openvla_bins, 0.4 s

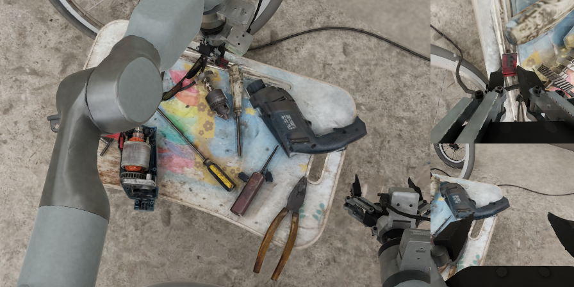R 302 61 1071, 6 -62 78, 100 7 -2, 92. L 10 -185 1310, 10 33 94, -46 85 -25, 18. Camera 1223, 0 -28 -96

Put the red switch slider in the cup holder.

128 128 128 128 128 128 255 128 118 98 129 128 128 0
